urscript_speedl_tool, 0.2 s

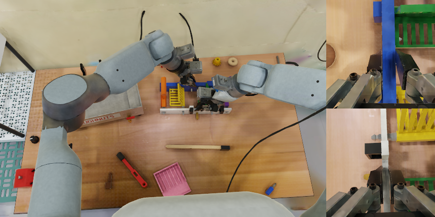R 133 924 377, -49 87 -1, -1 0 100, 8. L 132 914 486, 50 87 0, 1 -1 -100, 16. Camera 965, 0 92 38, 100 0 0

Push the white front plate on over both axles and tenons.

speedl(in_tool([-0.003, 0.018, -0.002, 0.01, -0.01, -0.04]), a=5) # right
rq_move(255) # right
speedl(in_tool([0.000, 0.000, 0.000, 0.00, 0.00, 0.00]), a=5) # left
rq_move(255) # left
